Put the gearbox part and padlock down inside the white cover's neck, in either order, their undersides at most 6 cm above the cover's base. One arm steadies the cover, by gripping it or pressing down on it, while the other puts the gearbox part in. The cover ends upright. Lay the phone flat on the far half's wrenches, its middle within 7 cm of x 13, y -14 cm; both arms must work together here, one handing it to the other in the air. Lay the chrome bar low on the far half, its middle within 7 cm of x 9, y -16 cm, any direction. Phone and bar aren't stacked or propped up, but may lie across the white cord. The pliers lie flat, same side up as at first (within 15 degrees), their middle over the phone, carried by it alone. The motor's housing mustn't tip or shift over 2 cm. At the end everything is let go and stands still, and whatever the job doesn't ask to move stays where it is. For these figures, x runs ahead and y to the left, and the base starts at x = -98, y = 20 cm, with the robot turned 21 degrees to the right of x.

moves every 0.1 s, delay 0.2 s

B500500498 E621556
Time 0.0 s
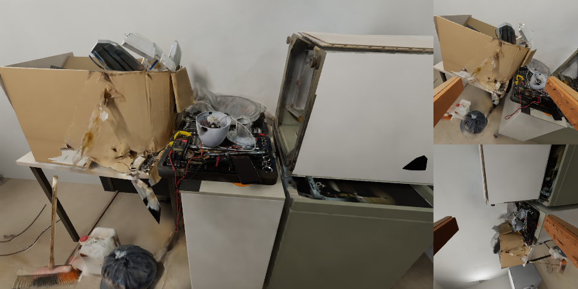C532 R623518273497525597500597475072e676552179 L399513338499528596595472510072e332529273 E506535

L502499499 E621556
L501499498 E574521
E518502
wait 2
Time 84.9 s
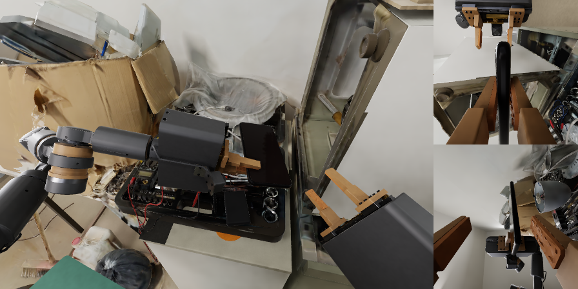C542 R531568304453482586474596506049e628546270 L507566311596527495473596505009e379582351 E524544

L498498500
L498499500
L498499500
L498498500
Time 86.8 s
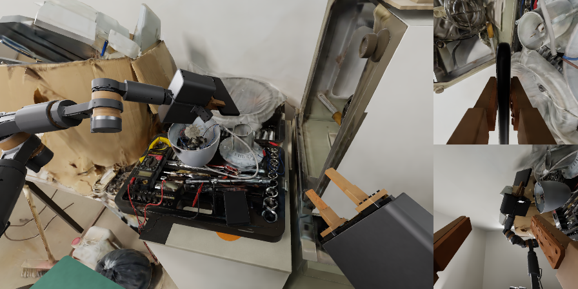C542 R531568304453482586474596506049e628546269 L484579395566551555435575509008e364568348 E524544

L496500504
hold
hold
hold
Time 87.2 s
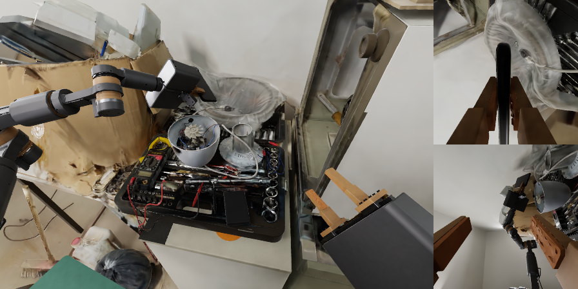C542 R531568304453482586474596506049e628546270 L478579402561552560432573507009e362565347 E524544

L497506506495497499493e502499501
L490521520484487498493e508497504
L483536531474476498493e517494508
L478543531469470497493e521492510
L477541525469469497493e521491509
L480532518475473498493e519492507
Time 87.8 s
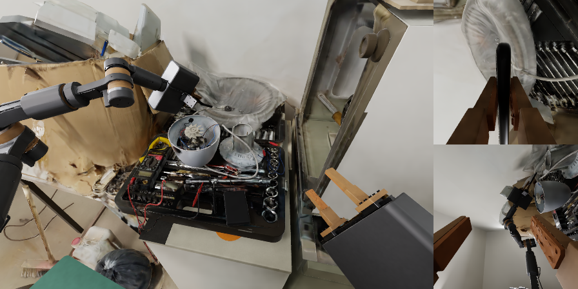C542 R531568304453482586474596506049e628546269 L471593412545570555441570459009e367563349 E524544

L488517509485483498493e512495504
L497505502495494499493e504498501
hold
hold
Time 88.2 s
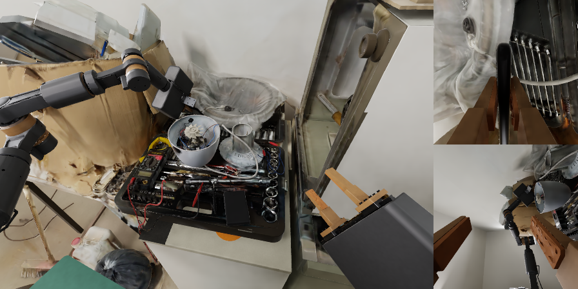C542 R531568304453482586474596506049e628546269 L465602417533582546459557429008e372561352 E524544

hold
hold
L501506501502499498493
L501512503505497496493
L500510502504498498493
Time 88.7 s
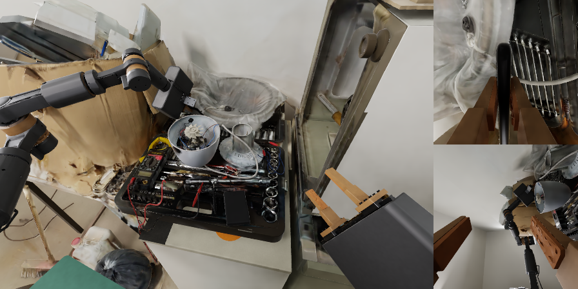C542 R531568304453482586474596506049e628546269 L466601418534580549460560430008e372562352 E524544

L500510502504499498493
L502512504506497496493
L500511502503498498493
L500511502503499498493
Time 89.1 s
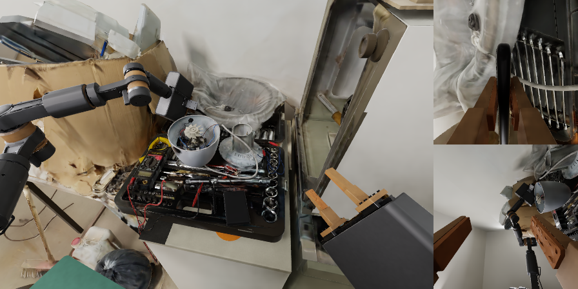C542 R531568304453482586474596506049e628546269 L466606419536574557466567434008e369566350 E524544

L501511504506497496493
L500510502504498497493
L500511502504498498493
L501512504505497496493
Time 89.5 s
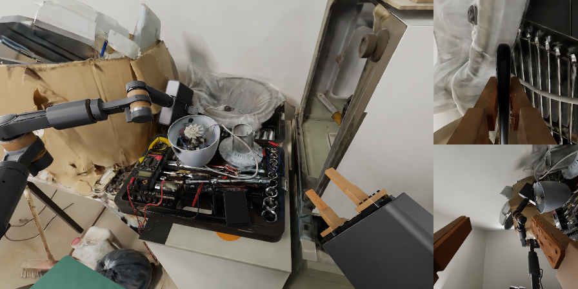C542 R531568304453482586474596506049e628546269 L466611420537569562471572437008e367572349 E524544

L501511501503498497493
L500508500
L501504501502499499493
L500504502
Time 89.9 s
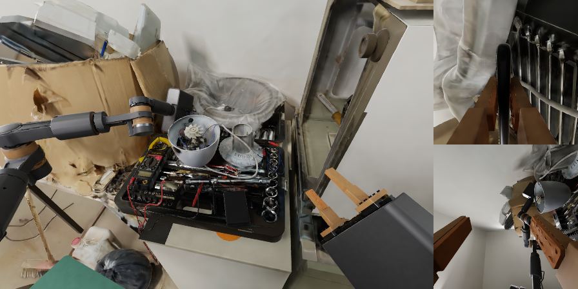C542 R531568304453482586474596506049e628546269 L466614421537564567475576440008e366576347 E524544

L500506501502499499493
L500503500
hold
L500500500500500500523
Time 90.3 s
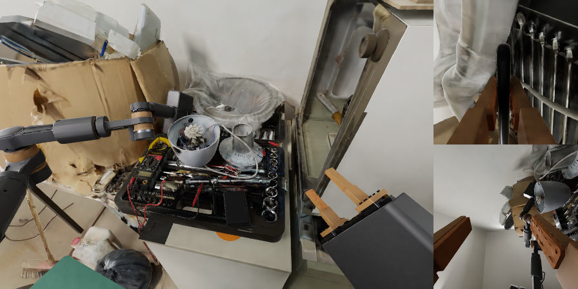C542 R531568304453482586474596506049e628546269 L466616422537562569478579442008e366578347 E524544

L500500500500500500523
L500500500500500500516
hold
hold
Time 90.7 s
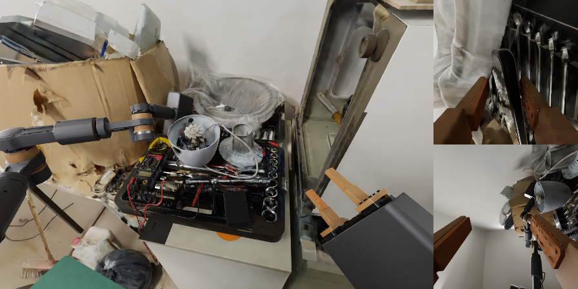C542 R531568304453482586474596506049e628546269 L466616422537562569478579442030e366579347 E524544

hold
hold
L500500500500500500534
L500500500500500500534
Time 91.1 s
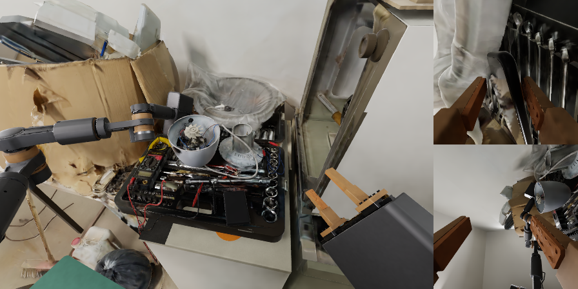C542 R531568304453482586474596506049e628546269 L466616422537562569478579442030e366579347 E524544

L500500500500500500524
L500500500499500500513
hold
hold
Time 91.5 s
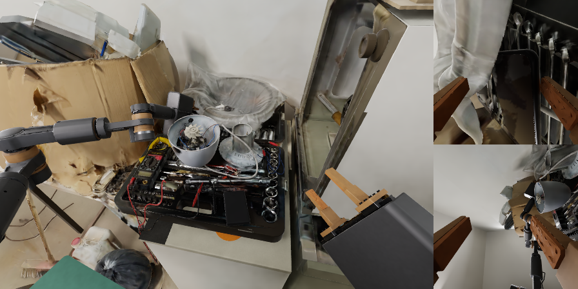C542 R531568304453482586474596506049e628546269 L466616422537562569478578442064e366578347 E524544

hold
hold
L497501496497501503500
L495501491493502505500
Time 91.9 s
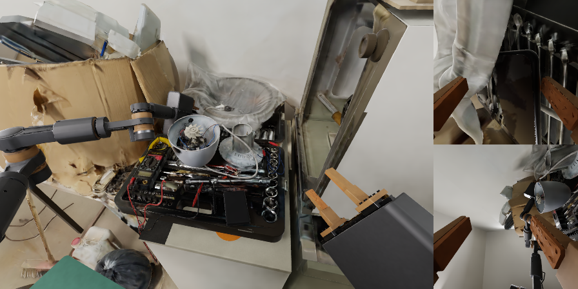C542 R531568304453482586474596506049e628546269 L466616422537562569478578442064e366577347 E524544

L495499491492502504500
L495498491493502504500
L496493494494502504500
L498487496496502503500
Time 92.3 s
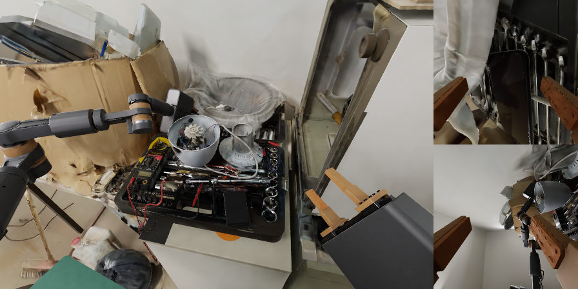C542 R531568304453482586474596506049e628546269 L465616418535572560470570435064e367573348 E524544

L499485496497502502500
L499486498496502502500
L500486498497502502500
L500485498497502502500
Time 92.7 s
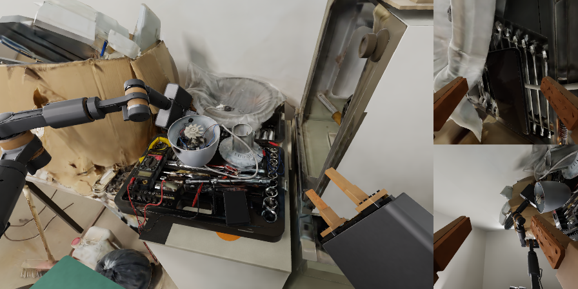C542 R531568304453482586474596506049e628546270 L463611416534577554465563431064e367568349 E524544

L500490498
L501490498498501501500
L500487498497502502500
L500485498497502502500
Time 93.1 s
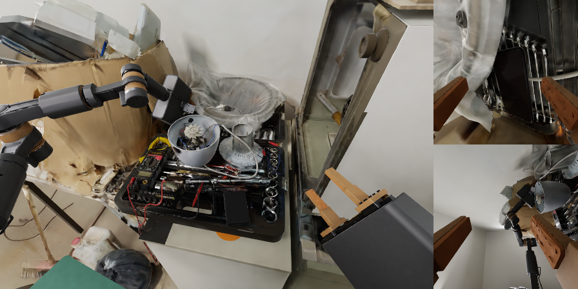C542 R531568304453482586474596506049e628546270 L463606414533580550462560429064e369564350 E524544

L500490499
L501496500
hold
hold
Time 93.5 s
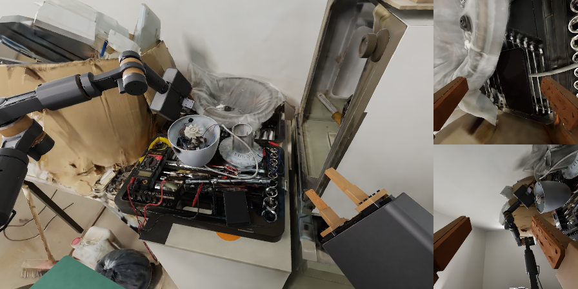C542 R531568304453482586474596506049e628546270 L463602414532582548460557429064e371561351 E524544

hold
L501499500e501500500
L504496503500497498500e505501502
L507491507500492496500e510501503
L511486509499489495500e516501505
L515483510499487494500e521502506
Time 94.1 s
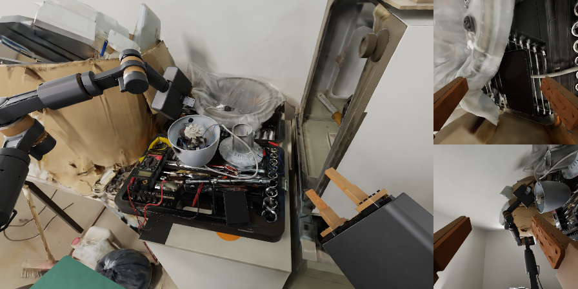C542 R531568304453482586474596506049e628546270 L465600416532581549466558426064e373561352 E524544

L517481511498484492500e525503506
L519479511498482490500e528503506
L521479510497480488500e531504505
L522479509496479487500e534505505
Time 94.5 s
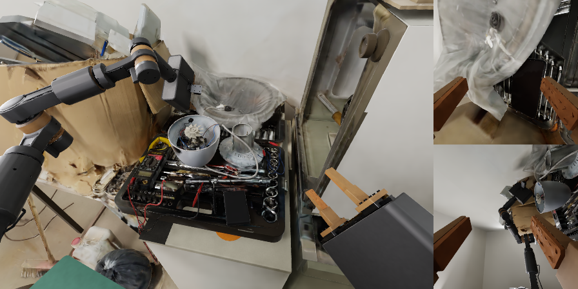C542 R531568304453482586474596506049e628546269 L471591421528578555493559420064e383562354 E524544

L521481507495477486500e536505503
L522485504494476485500e537505502
L521488501493476485500e538506500
L519492499493476486500e538507498
